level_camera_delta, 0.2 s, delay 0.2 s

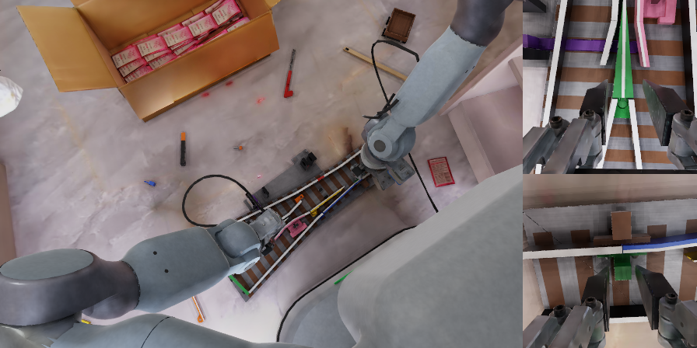R 279 1056 274, -1 100 0, -80 0 -60, 23. L 11 1019 93, 21 97 16, 63 -1 -77, 29. Camera 1089, 0 97 25, 100 0 0

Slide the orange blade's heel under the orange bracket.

R500480500500500500501 L500500500500500500499
